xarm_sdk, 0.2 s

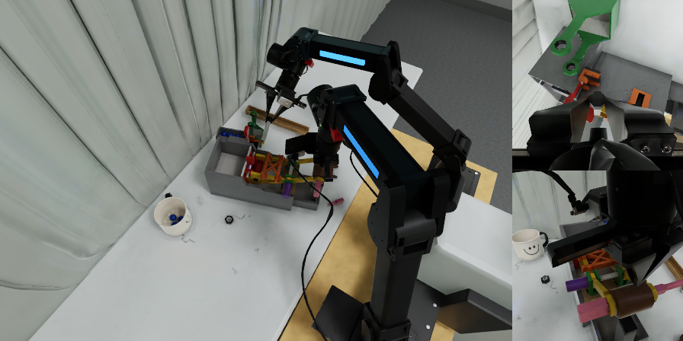R 517 -119 153, 2 75 -66, -86 -33 -40, 19. L 294 -28 202, 0 -11 -99, -50 86 -10, 0. Camera 192 420 874, 30 -42 -86, -83 -56 -1
right.set_servo_cartesian([517.3, -118.7, 152.6, -149.0, 39.6, -47.9])
right.set_gripper_position(197)
left.set_servo_cartesian([293.9, -28.3, 201.6, -174.4, -3.0, -150.4])
left.set_gripper_position(0)

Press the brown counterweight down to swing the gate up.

right.set_servo_cartesian([517.2, -118.8, 152.4, -149.0, 39.6, -47.9])
right.set_gripper_position(0)
left.set_servo_cartesian([294.2, -26.7, 196.0, -174.7, -2.9, -150.3])
